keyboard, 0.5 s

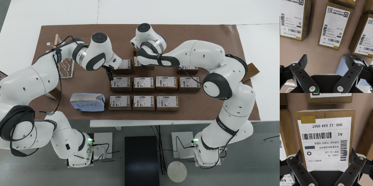R 16 1054 644, 1 100 -1, 2 1 100, 85. L -197 975 521, -4 100 0, 24 1 -97, 88. Camera 1135, -1 93 37, 100 1 0

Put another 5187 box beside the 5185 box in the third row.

R> f28 x41 L> a57 r28 w2 k2 q20 j2
